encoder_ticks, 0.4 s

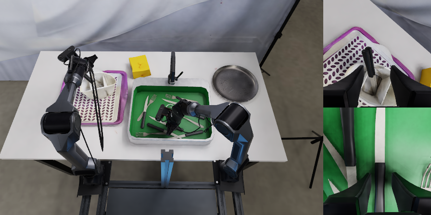R joints 52 108 -54 5 33 -24, 234 -53 21, 8 14 -99, 91 -41 1, 31. L joints -1 98 -79 23 42 -53, 455 369 221, 57 29 -77, 62 -76 17, 42. Camera -170 3 974, 47 -1 -88, -2 -100 0
2639,3274,1430,2104,2426,1778,31,2036,3165,1144,2310,2528,1448,42

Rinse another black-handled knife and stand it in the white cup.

2641,3274,1432,2112,2422,1772,32,2025,3128,1115,2287,2595,1471,42
